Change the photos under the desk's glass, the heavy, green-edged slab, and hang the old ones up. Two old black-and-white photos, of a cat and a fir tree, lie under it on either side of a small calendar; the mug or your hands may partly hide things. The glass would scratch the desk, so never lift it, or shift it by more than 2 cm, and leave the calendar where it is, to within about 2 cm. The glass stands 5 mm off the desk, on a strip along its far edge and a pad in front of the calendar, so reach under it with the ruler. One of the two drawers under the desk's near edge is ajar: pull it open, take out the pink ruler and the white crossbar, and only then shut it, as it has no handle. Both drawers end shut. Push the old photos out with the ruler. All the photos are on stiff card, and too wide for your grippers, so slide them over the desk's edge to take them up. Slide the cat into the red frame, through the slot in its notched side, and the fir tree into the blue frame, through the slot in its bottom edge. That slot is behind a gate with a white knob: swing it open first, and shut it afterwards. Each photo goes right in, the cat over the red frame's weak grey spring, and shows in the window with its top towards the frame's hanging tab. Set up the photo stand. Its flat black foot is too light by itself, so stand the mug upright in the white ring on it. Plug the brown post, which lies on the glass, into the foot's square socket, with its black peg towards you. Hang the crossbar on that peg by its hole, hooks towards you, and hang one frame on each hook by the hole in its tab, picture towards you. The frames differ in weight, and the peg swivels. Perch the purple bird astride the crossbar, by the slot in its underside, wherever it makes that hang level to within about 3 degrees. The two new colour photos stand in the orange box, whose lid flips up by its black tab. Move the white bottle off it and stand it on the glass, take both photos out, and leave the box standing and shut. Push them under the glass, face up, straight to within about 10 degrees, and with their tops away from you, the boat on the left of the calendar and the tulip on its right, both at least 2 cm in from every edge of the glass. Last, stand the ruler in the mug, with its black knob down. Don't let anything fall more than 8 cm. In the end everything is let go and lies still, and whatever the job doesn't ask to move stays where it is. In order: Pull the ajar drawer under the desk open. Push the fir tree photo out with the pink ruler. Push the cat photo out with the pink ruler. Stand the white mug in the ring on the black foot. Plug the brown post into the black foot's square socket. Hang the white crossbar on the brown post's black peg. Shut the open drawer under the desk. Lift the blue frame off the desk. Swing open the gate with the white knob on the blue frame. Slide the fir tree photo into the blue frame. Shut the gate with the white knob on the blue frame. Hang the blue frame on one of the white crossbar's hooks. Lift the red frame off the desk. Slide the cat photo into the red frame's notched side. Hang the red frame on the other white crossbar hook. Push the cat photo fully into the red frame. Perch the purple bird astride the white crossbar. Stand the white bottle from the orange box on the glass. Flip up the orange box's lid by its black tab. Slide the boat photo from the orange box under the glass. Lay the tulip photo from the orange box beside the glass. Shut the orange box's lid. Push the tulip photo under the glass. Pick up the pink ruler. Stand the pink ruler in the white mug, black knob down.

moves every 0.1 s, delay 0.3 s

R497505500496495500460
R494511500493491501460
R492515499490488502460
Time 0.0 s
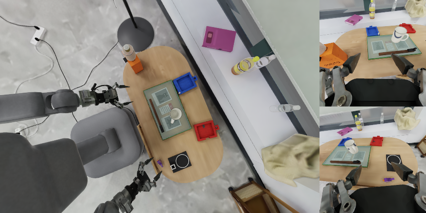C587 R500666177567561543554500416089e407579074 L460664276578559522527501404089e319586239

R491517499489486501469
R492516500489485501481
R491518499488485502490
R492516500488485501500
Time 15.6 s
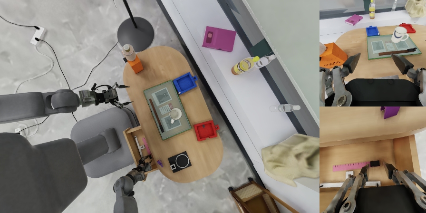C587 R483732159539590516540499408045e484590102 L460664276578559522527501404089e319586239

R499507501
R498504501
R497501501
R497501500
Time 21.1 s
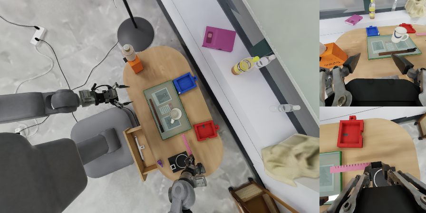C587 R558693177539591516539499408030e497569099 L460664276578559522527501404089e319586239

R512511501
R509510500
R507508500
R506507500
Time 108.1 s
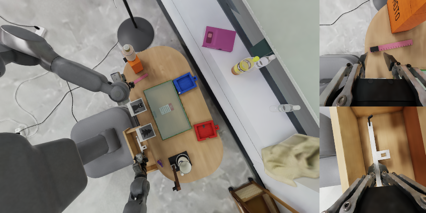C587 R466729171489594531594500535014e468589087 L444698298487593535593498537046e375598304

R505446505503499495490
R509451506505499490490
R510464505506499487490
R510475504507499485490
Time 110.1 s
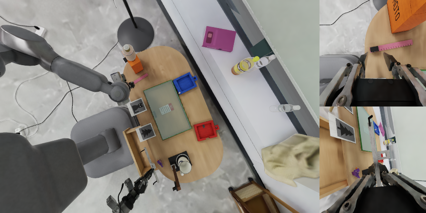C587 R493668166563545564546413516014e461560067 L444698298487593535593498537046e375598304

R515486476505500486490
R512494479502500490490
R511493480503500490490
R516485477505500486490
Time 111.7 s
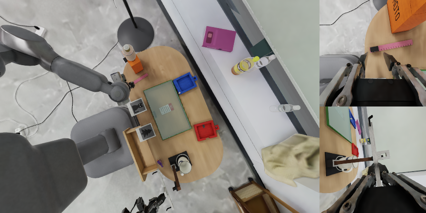C587 R513654144573500569500400500014e454567067 L444698298487593535593498537046e375598304

R508500503
R505500502e495503500
R502500501e494503500
hold
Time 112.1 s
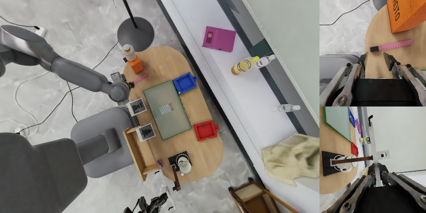C587 R515654145573500568500400500014e453567067 L444698298487593535593498537046e375598304

hold
hold
hold
hold
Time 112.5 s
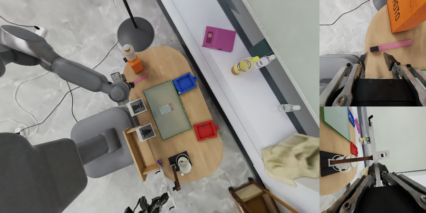C587 R516654145573500568500400500013e452567067 L444698298487593535593498537046e375598304

hold
R503501501501500500490
R505501502502500501490
R508500503
R508500503501500501490
R505499501
R502499500e495502500
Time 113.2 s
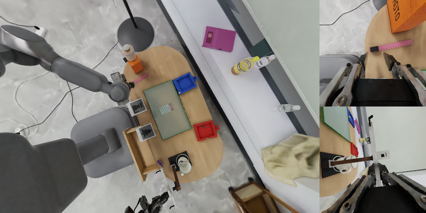C587 R517655146573500568501400498013e452568067 L444698298487593535593498537046e375598304

Re495502500
hold
hold
hold
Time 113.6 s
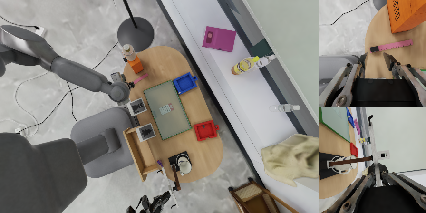C587 R518655146573500568502400497013e452569067 L444698298488593535593498537046e375598304

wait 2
R502500501
R504500502
R506499502
R507498502
R507499502e495504501
R506499502e494504501
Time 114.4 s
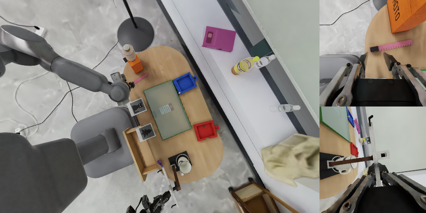C587 R519655146573500568502400497013e451569067 L444698298488593535593498537046e375598304

R504499500
hold
hold
hold
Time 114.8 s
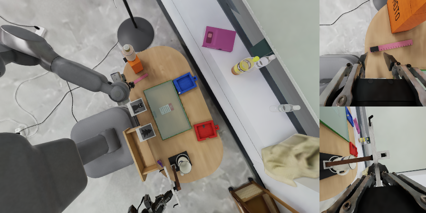C587 R521654147573500568502400497013e450570067 L444698298488593535593498537046e375598304

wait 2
R503500501500500501490
R505500502
R508499503500500502490
R509499503499501502490
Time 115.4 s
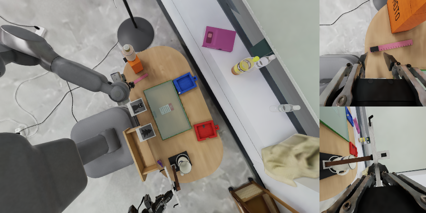C587 R522655147573500568502400497013e450569067 L444698298488593535593498537046e375598304

R508499503499500502490
R507500503499500502490
R505503501
R502506500
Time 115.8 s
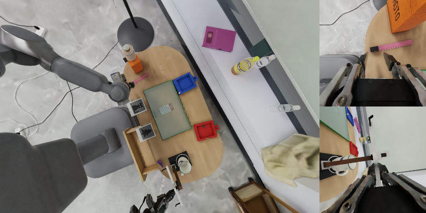C587 R524655149573502568505400498013e451569067 L444698298488593535593498537046e375598304

R498505499501500499490
R495503498501500497490
R494502497
R494502496501500498490
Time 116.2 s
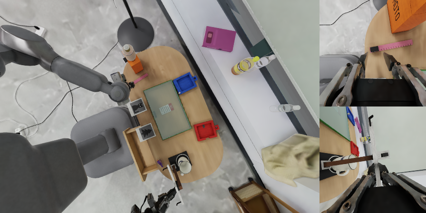C587 R525656149573503568506400498013e451569067 L444698298488593535593498537046e375598304

R493502496501500497490e488510502
R493503497501500497490e487510502
R498502496
R500502497
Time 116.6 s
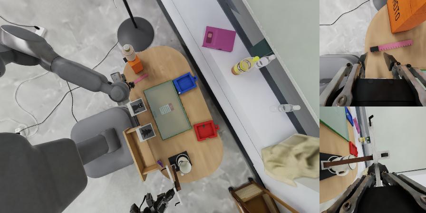C587 R523656148573499568502400496013e449572068 L444698298488593535593498537046e375598304

hold
hold
hold
hold
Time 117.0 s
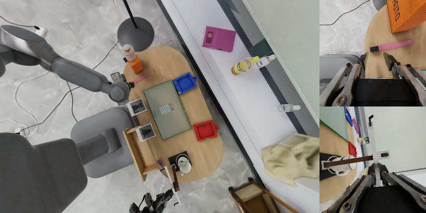C587 R522656148573497568500400495013e447574069 L444698298488593535593498537046e375598304

hold
R499501500500500501519
R499501500500500501519
R499500500500500500516
R500498501500500499506
R501498501
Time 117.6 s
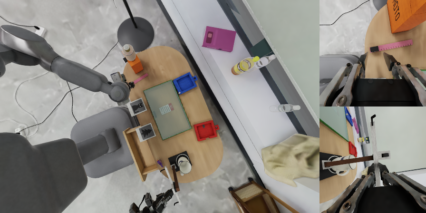C587 R522657147573497568500400496020e447574069 L444698298488593535593498537046e375598304

R501498501
R500498501
R500497501
R489498491
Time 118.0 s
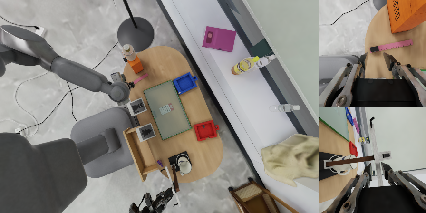C587 R522657147573498568501400496031e446574069 L444698298488593535593498537046e375598304

R478498481
R480501482
R478506487501503505500
R473508489504506508500e479498496
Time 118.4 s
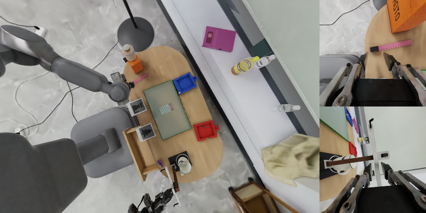C587 R519656145573497568500400495031e446573068 L444698298488593535593498537046e375598304

R477506495504504506500e479500498
R482509501504507508500
R483512506506509512500
R475515511508510514500
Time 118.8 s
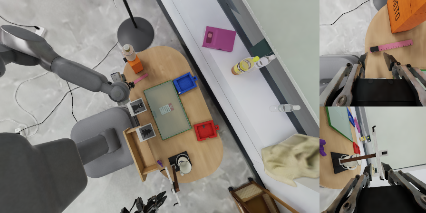C587 R510660139576501565507400493031e441572067 L444698298488593535593498537046e375598304

R475516511508510514500
R476516511507510514500e475505503
R477516510507510514500e474504503
R478515508508511514500
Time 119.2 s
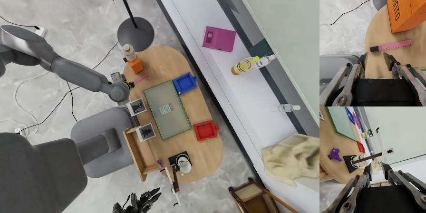C587 R502666140583510554522404484031e434573067 L444698298488593535593498537046e375598304

R478515509508511514500
R477515510508511514500
R477515511507510514500
R477515511507510514500
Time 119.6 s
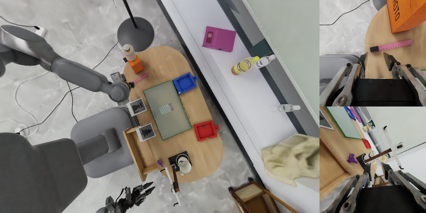C587 R493674143587524543539412471031e425575068 L444698298488593535593498537046e375598304

R478515510508511514500
R477515510508511514500
R477515510507510514500
R478515510507510514500
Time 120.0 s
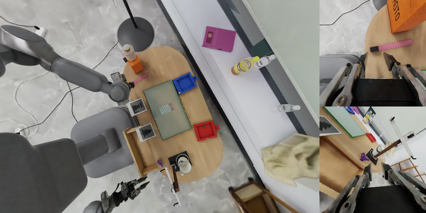C587 R483682146586539532550425456031e418577070 L444698298488593535593498537046e375598304

R478515510507511514500
R479515510507511513500
R480514510507510513500
R480515509507510513500
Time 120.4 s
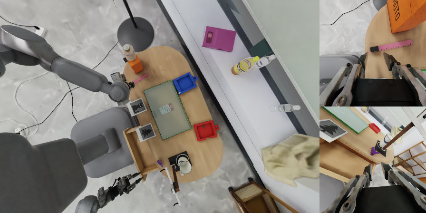C587 R473690149580555524557442442031e413578072 L444698298488593535593498537046e375598304

R480515509507511513500
R480515510507511514500
R480515510507510514500
R481514509507510513500
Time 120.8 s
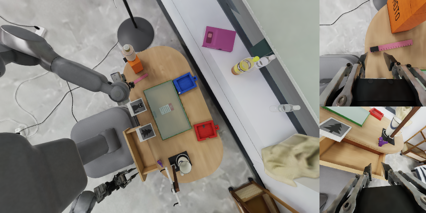C587 R463698152570569518557460428031e407580074 L444698298488593535593498537046e375598304

R481515508506511513500
R481515509506511513500
R482515510507511513500
R487519509506509512500
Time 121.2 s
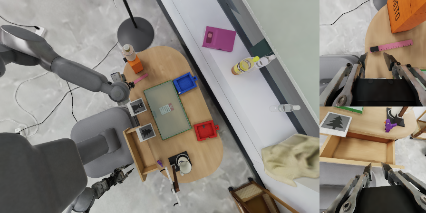C587 R453705155557581515552479417031e403581077 L444698298488593535593498537046e375598304

R494520507504507509500
R500517505503505506500
R505514504501503502500
R509512503
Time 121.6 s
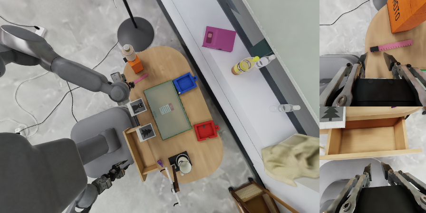C587 R444713158542589516542496409031e400584080 L444698298488593535593498537046e375598304

R509510503
R508508503
R507507502
R506506502
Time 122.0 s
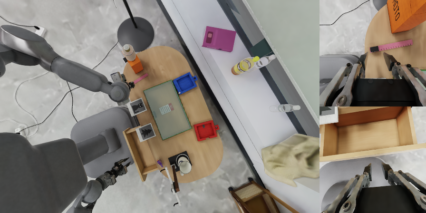C587 R445719160539591515539499408031e400588083 L444698298488593535593498537046e375598304

R506506502
R506506503
R505504502
R503501501
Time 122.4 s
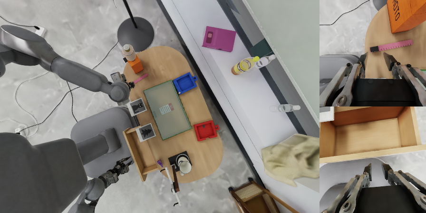C587 R447722160539591515539499408031e400590085 L444698298488593535593498537046e375598304

R502500501
R502499501
R502499502
R503499502
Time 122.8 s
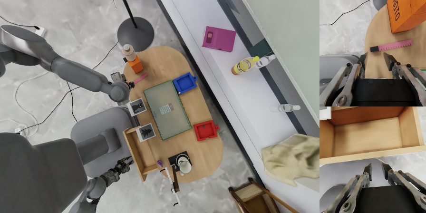C587 R448724161539591515539499408031e401591086 L444698298488593535593498537046e375598304

R503499501
R503499501
R502499501
R502499501
R502499501
R502499501
R502499501
R502499501
R502499500
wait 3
R513503504502500497468
R525507509504500493469
R533509512504500490479
R537509514504500489500
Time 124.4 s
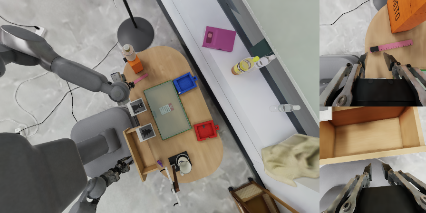C587 R448724161540590516539499408026e401592086 L444698298488593535593498537046e375598304

R537509515504500489500
R537509514504500489500
R536509514504500489500
R536510514504500490500
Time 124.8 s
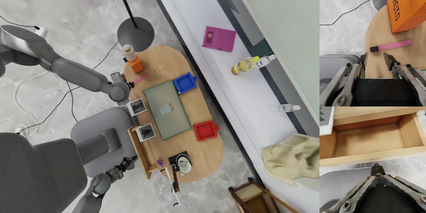C587 R460727166551583521539500408000e403597090 L444698298488593535593498537046e375598304

R535510514504500490500
R536509514504500489500
R533508513504500491500
R529507512503500493500
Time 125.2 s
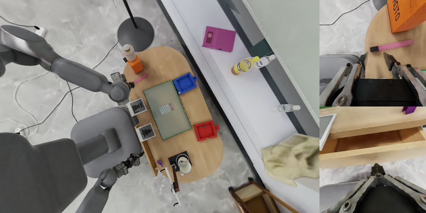C587 R474730172563573526539500408000e407604098 L444698298488593535593498537046e375598304

R519504507501500496500
R516503507501500497500
R515503507502500496500
R516502507502500496500
